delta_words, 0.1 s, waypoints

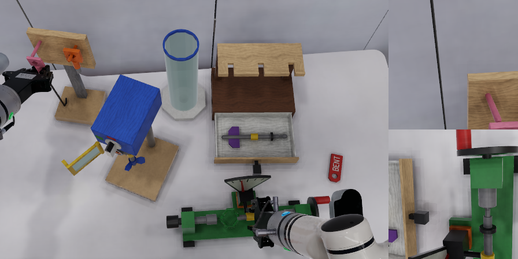R 115 814 161, -22 93 30, 6 31 -95, 27. L -305 719 435, 13 60 79, 99 -1 -15, 14. Camera 914, 0 92 39, 100 0 0

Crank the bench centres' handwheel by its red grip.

R right 26 up 50 away 20 tipnear 5 ccw 2 tipleft 1 open 1 L left 5 up 1 near 7 tipleft 1 close 14
